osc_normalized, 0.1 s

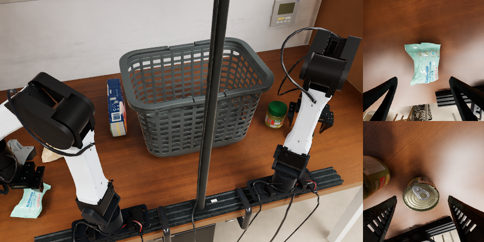R 188 -436 53, 1 0 -100, -57 -82 0, 97. L 146 472 77, 8 0 -100, -20 -98 -1, 92. Camera -440 169 791, 71 -18 -68, -25 -97 0

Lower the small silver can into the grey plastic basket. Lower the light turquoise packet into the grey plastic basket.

[-0.002, -0.001, -0.037, 0.000, 0.000, 0.000, -0.99, 0.005, 0.000, -0.065, 0.000, 0.000, 0.000, -0.89]
